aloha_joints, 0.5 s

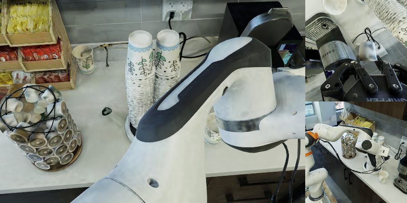R joints 91 24 -124 -121 75 132 -45, 615 -207 357, 79 10 -61, 23 87 43, 44. Camera 147 -7 850, 60 3 -80, 4 -100 -1
[1.582, 0.424, -2.168, -2.106, 1.315, 2.302, -0.784, 0.50]

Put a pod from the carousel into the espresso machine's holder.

[1.545, -0.249, -1.932, -1.820, 0.912, 2.792, -1.300, 0.04]
